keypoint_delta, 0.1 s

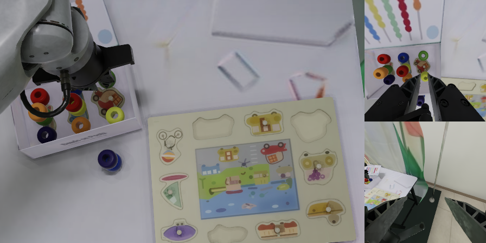R 409 531 185, -29 58 76, 94 0 35, 78. L -222 781 281, 1 100 0, 98 -1 17, 14. Camera 858, -12 95 28, 99 12 0

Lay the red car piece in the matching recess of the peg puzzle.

L500500506493500500502500502
